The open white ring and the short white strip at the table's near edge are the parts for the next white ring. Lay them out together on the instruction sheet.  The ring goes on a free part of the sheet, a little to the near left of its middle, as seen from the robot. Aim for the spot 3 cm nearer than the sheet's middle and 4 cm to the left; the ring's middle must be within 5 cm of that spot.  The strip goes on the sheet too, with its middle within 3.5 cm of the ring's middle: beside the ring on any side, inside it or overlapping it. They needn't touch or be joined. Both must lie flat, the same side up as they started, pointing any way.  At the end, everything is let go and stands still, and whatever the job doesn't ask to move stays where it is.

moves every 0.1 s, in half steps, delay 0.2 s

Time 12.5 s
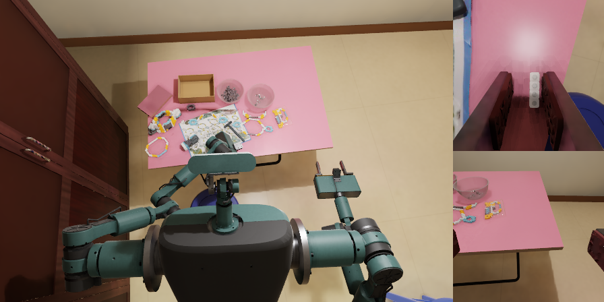C571 R606792335497536593600498504086e610770195 L515842362538591516539500408019e446769290

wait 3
L502498500
L500498500500500500482
L500500500500500500482
L500500500500500500495
hold
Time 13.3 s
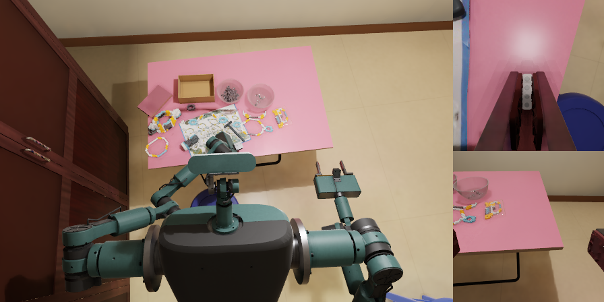C571 R606792335497536593600498504086e610770195 L515842362538591516539500408005e447769290

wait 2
L500482500
L500464500
L500476500
L500494500
hold
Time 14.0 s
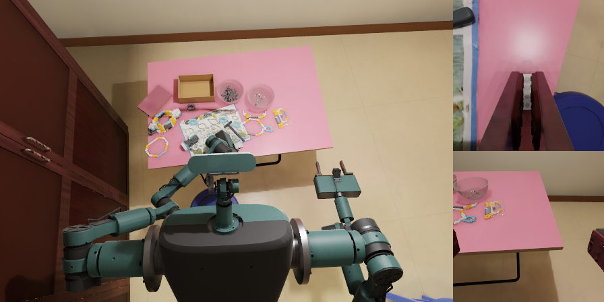C571 R606792335497536593600498504086e610770195 L515838362538591516539500408004e446770290

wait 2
L481500509500492500497e494508496
L432500534500470500497e481524485
L371500557500448500497e465540472
L327502561500436500497e456546466
L323502547500438502497e458542466
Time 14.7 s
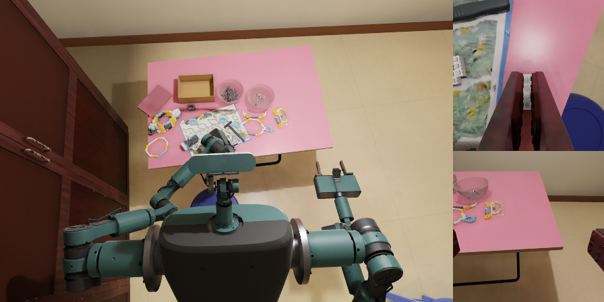C571 R606792335497536593600498504086e610770195 L506836367536591522552500415004e444772288

L370504525500458504497e471528474
L446504507500484502497e489510489
L490502499
hold
hold
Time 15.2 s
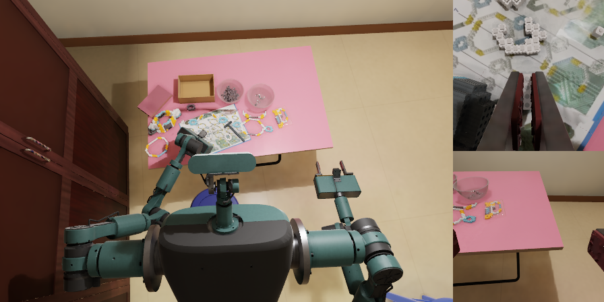C571 R606792335497536593600498504086e610770195 L475837375524591533580501440004e437780282

hold
L505506510
L511512519
L507508512
L504506508
L504512506
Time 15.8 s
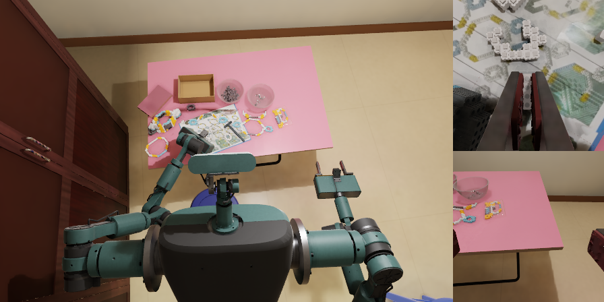C571 R606792335497536593600498504086e610770195 L476839377524591533580501440004e437779283

L504510506
L502506504
L500502502500498500514
L500500500500498500513
L500500500500500500505
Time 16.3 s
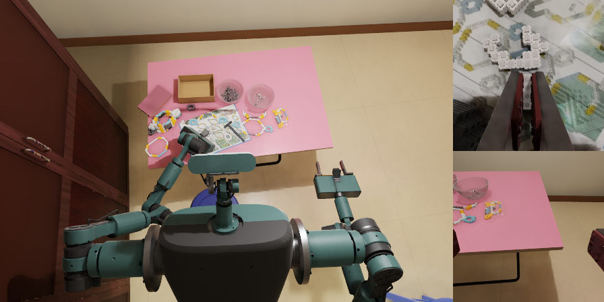C571 R606792335497536593600498504086e610770195 L477841378524591533580501440007e437778285

hold
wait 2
L498486496
L496470494
L495444488
L493424484
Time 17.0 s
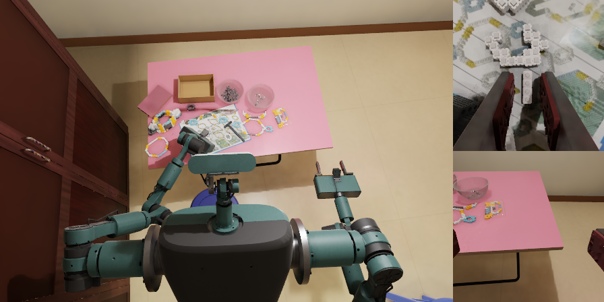C571 R606792335497536593600498504086e610770195 L476839378524591533580500440016e437778284

L495454490
L498490498
hold
Le508498496
Le508498496
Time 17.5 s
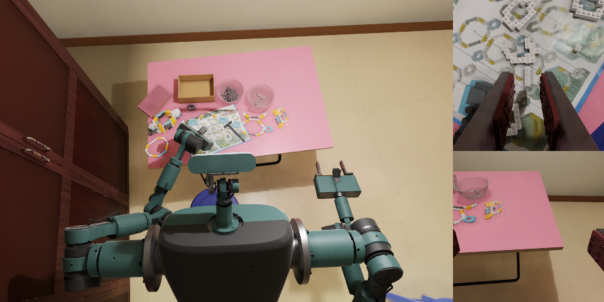C571 R606792335497536593600498504086e610770195 L475828376524591534580501440016e439778283

hold
hold
hold
hold
hold
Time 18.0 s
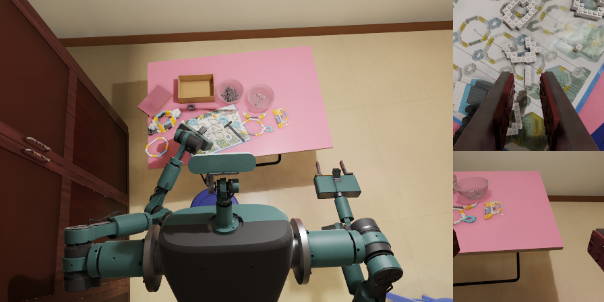C571 R606792335497536593600498504086e610770195 L475828376524591533580501440016e440778283

hold
hold
hold
hold
hold
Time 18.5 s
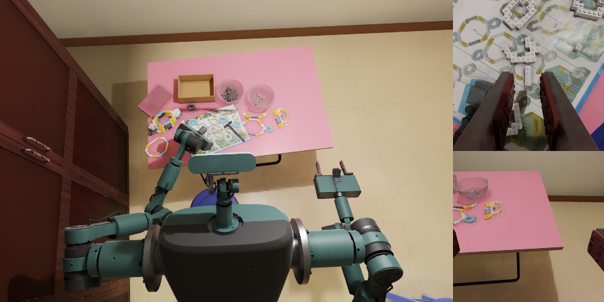C571 R606792335497536593600498504086e610770195 L475828376524591533580501440016e440778283

hold
hold
hold
hold
hold
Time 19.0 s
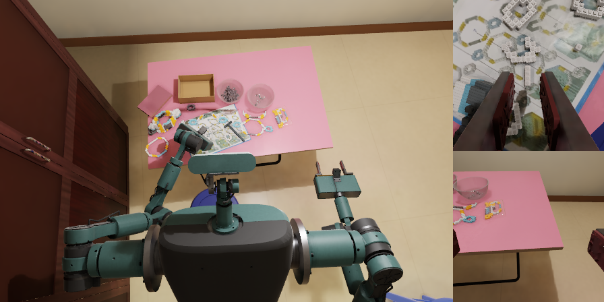C571 R606792335497536593600498504086e610770195 L475828376524591533580501440016e440778283

done
